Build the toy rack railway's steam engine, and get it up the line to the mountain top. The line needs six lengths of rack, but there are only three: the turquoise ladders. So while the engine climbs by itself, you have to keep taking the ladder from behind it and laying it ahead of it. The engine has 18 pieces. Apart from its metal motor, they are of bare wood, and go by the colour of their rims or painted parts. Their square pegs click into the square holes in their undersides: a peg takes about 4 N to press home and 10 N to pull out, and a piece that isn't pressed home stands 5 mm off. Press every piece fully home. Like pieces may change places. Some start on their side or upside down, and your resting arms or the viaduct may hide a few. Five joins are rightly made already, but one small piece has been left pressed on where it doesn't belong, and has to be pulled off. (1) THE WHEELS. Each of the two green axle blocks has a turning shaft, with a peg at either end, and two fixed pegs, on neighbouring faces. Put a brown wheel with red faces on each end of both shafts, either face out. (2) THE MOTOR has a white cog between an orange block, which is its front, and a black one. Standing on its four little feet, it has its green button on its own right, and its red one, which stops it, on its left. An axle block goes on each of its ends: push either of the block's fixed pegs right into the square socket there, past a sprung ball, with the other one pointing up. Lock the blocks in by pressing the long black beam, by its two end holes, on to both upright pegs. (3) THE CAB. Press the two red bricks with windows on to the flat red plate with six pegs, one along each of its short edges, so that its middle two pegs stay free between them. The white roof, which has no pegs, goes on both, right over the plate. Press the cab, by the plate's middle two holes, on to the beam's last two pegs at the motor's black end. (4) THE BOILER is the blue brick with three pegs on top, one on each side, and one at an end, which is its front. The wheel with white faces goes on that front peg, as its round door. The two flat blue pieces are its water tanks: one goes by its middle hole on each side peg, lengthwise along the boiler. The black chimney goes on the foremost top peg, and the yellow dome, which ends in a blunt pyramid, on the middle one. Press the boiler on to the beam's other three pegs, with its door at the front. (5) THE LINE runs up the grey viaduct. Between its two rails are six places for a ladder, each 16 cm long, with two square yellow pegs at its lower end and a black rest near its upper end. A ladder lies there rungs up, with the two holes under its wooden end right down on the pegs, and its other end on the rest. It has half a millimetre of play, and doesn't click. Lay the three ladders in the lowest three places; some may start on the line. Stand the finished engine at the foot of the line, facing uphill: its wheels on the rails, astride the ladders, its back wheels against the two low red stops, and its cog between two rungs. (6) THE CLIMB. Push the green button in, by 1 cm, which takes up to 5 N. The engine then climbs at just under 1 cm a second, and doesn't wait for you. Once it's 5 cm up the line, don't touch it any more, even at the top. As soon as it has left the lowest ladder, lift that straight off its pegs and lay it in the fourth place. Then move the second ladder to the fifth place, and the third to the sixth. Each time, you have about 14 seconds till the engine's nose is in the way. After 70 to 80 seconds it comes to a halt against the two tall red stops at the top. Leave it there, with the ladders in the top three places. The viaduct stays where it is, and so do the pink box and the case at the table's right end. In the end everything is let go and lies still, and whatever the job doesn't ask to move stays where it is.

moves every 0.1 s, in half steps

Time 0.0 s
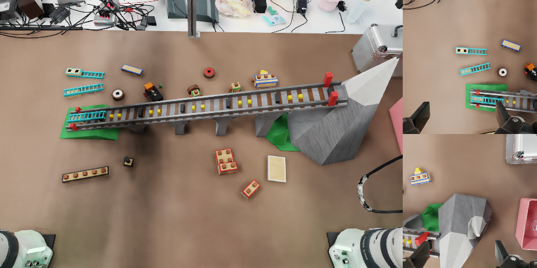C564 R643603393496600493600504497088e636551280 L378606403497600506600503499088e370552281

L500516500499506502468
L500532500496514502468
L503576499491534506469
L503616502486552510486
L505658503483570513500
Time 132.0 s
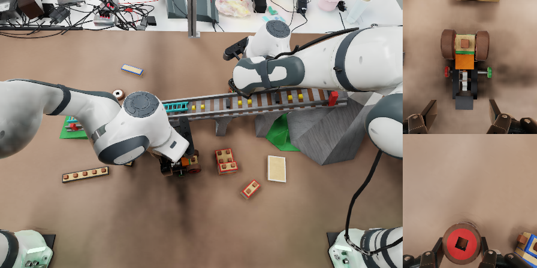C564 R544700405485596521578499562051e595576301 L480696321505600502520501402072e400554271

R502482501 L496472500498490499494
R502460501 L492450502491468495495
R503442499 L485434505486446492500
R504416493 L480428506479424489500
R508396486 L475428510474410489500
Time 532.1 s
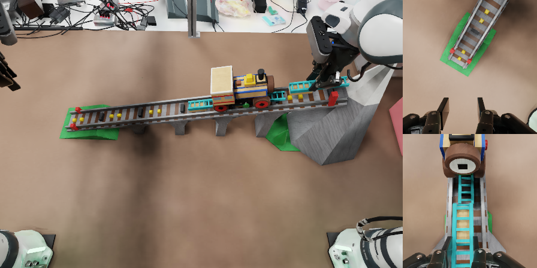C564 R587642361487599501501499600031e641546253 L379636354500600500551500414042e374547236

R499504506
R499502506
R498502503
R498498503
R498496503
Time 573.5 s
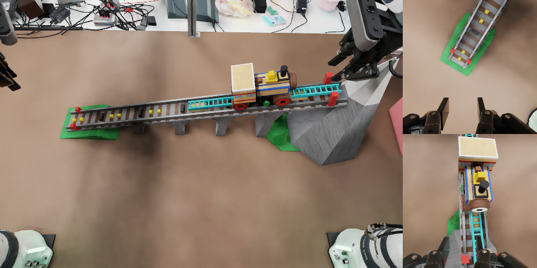C564 R587618351478597513502487599039e655551235 L379636354500600500551500414042e375547236

R503674572477500495500
R502648562480500495500
R502624553483500497500
R501582540489500498500
R497548531
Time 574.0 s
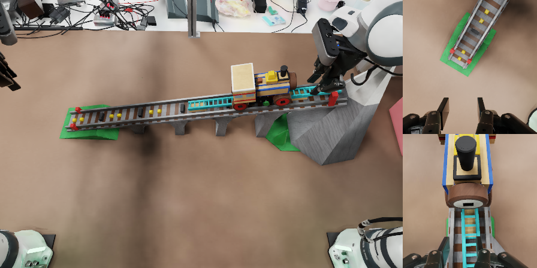C564 R588644360481598500501500600039e644546252 L379636354500600500551500414042e375547236

R496518521
R495504511
R498498508
R499498506
R500498504
R498500503
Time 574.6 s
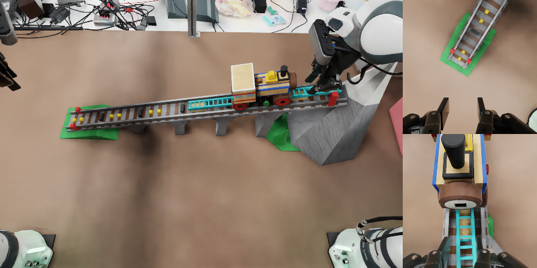C564 R588645362481598500501501600039e642546255 L379636354500600500551500414042e375547236

hold
hold
hold
hold
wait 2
R504516498
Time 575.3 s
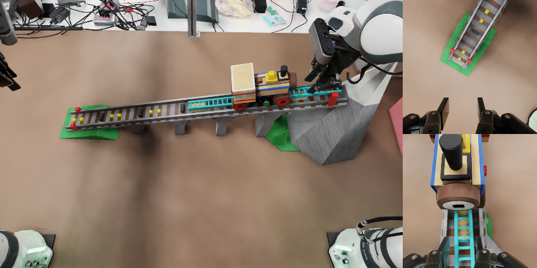C564 R587645363480598500501500600039e642546255 L379636354500600500551500414042e375547236

R504528498
R507536497
R506540499
R504534500
R503528502
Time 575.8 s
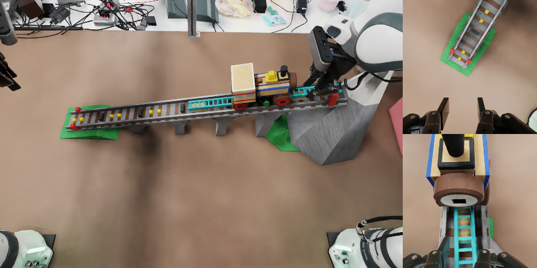C564 R588651362480598501501500600039e641546255 L379636354500600500551500414042e375547236

R501520503
R501514503
R501508503498500499461
R501506503498500499461
R499506502498500499462
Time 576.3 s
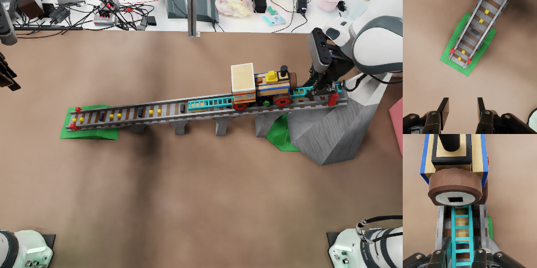C564 R589652363480598502502499600031e641546256 L379636354500600500551500414042e375547236

R499508494497500498469
R500510493497500498469
R498514492497500498469
R498514492
R498514492
R498514492
R498514492
R498514492
R498514492
R498514492
R498514492
R498514492
R498514492
R498514492
R498514492
R498514492
R474520484
R451528477493500500490
R433534471493500500490
R418542466493500500490
R426558459490500494490
R436574456487500490490
R446580455487498487490
R500500500500500500490
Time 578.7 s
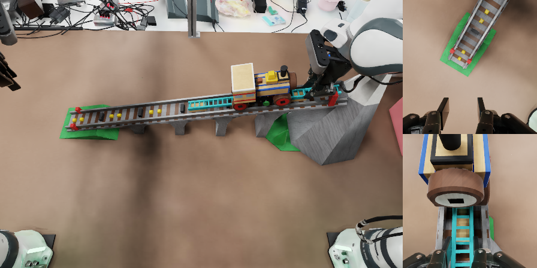C564 R588653362480598501502500600031e640546256 L379636354500600500551500414042e375547236

hold
R493494500
R493494500
R493494500
R490496501500500500514
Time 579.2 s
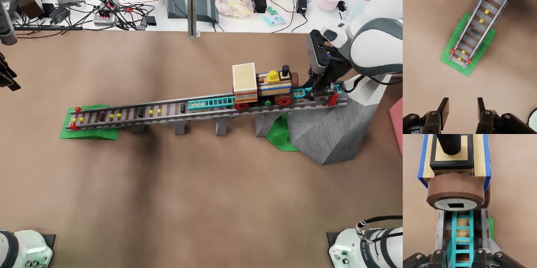C564 R588653362480598501502500600031e640546256 L379636354500600500551500414042e375547236

R490498501500500500507
R490498501500500500507
R492498502
R498496503
R501496506
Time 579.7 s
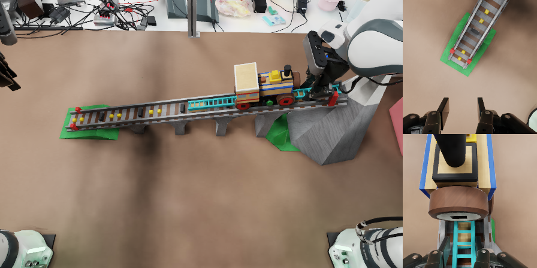C564 R587654362480598500501500600038e640546257 L379636354500600500551500414042e375547236

R507478504
R514462504
R524426503
R534394498
R535360489502502508500
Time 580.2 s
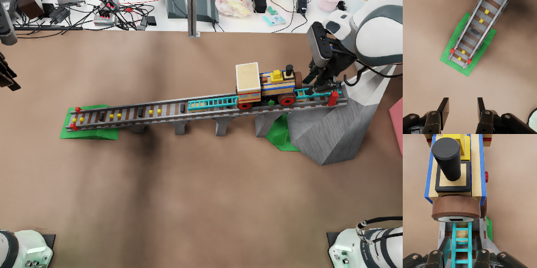C564 R587646363479598500500500600038e642546255 L379636354500600500551500414042e375547236

R533340481505502515500
R520328460514502511500
R506324440520504505500
R490334421527506498500
R486346409531506491500
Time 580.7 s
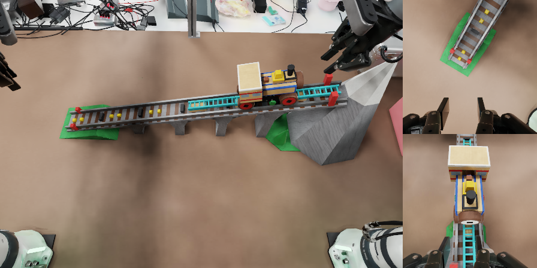C564 R584615357471595509501491600038e652549241 L379636354500600500551500414042e375547236

R491374415531506488500
R500402425529506487500
R515438448522508488500
R525464466516508489500
R533486485511508490500
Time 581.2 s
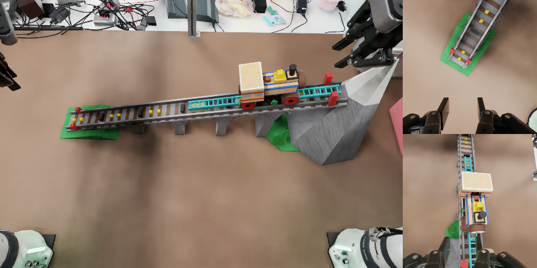C564 R579597345472594522501478597038e658553229 L379636354500600500551500414042e375547236

R535498493508508491500
R534504498506508490500
R532504498506508490500
R532502498506508490500
R532500498505508491500
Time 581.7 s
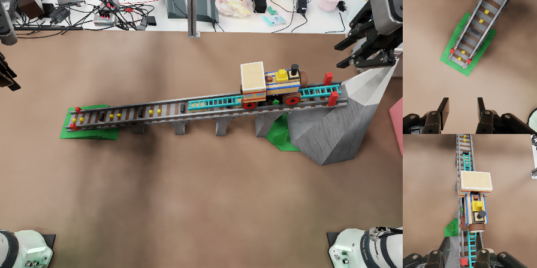C564 R580598345475594523501476597038e659553228 L379636354500600500551500414042e375547236

R526500495504506493500
R519500493502504497500
R510500495
R504500498
hold
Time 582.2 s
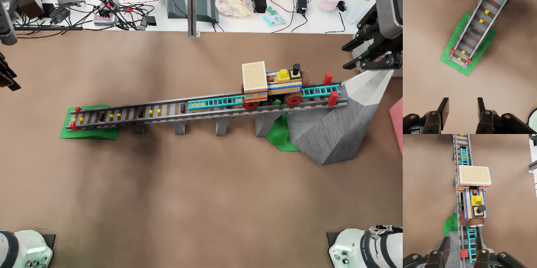C564 R583597344477594525503475597038e659554225 L379636354500600500551500414042e375547236

hold
hold
hold
hold
hold
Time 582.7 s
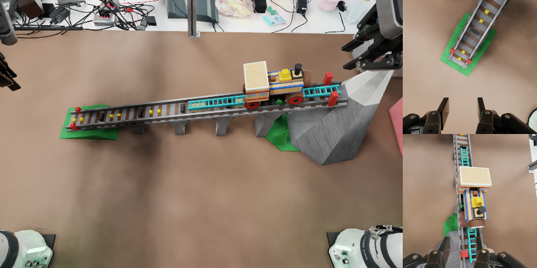C564 R583597344477594525503475597038e659554225 L379636354500600500551500414042e375547236

hold
hold
hold
hold
hold
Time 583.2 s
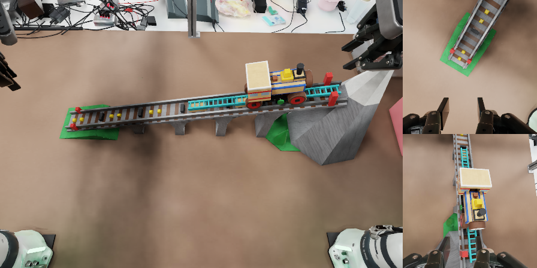C564 R583598344477594525503475597038e659554225 L379636354500600500551500414042e375547236

hold
hold
hold
R499496502
R499496502
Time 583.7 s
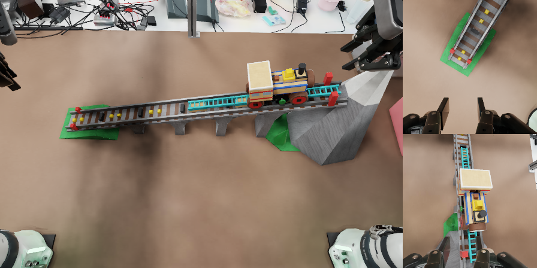C564 R583598345478594525503475597038e659554226 L379636354500600500551500414042e375547236

R499496502
hold
hold
hold
hold
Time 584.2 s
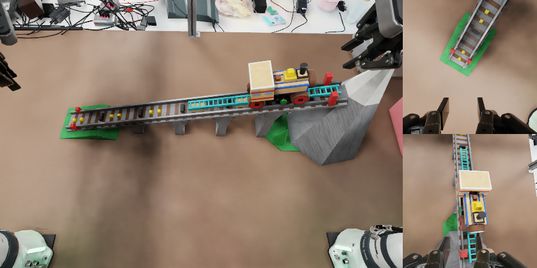C564 R583598345477594525503475597038e659554226 L379636354500600500551500414042e375547236

hold
hold
hold
hold
hold
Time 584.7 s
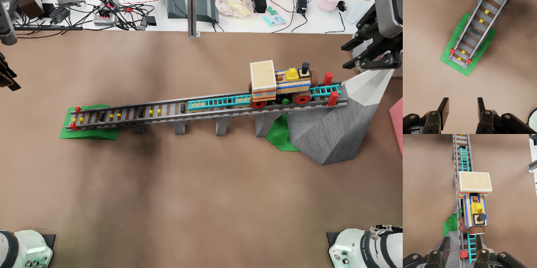C564 R583598345477594525503475597038e659554226 L379636354500600500551500414042e375547236

hold
hold
hold
hold
hold
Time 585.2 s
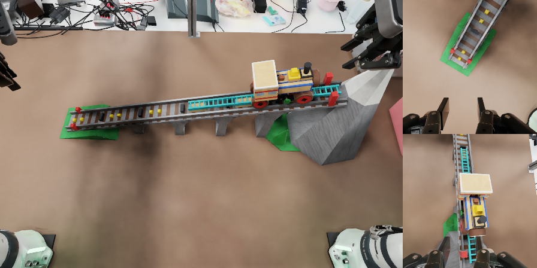C564 R583598345477594525503475597038e659554226 L379636354500600500551500414042e375547236

hold
hold
hold
hold
hold
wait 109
done
